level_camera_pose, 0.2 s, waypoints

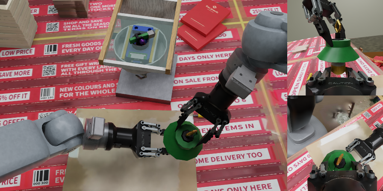R 103 688 298, -44 86 -27, -79 -22 57, 58. L 91 757 309, 96 27 1, -3 17 -98, 36. Camera 840, 0 86 51, 100 0 0
R526672324456586473421478557058 L523689327596527501497517402036

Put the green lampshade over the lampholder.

R526674325457586473421478557043 L523689327596527501497517402020
